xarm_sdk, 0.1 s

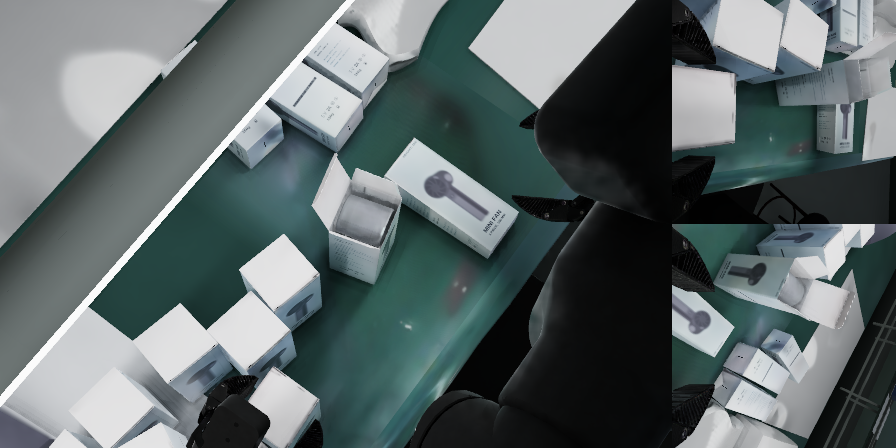R 160 -149 221, 80 31 -52, 50 -82 29, 82. L 213 253 176, 3 -71 -71, -100 -5 0, 81. Camera 87 313 1254, 19 -24 -95, -79 -61 0
right.set_servo_cartesian([160.4, -149.1, 221.2, 150.7, -53.8, 55.7])
right.set_gripper_position(663)
left.set_servo_cartesian([213.1, 252.8, 176.0, 179.7, -45.0, -86.9])
left.set_gripper_position(651)

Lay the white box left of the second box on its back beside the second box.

right.set_servo_cartesian([160.2, -149.1, 221.0, 150.8, -53.8, 55.6])
right.set_gripper_position(665)
left.set_servo_cartesian([214.4, 249.1, 172.1, 179.7, -44.9, -86.8])
left.set_gripper_position(655)
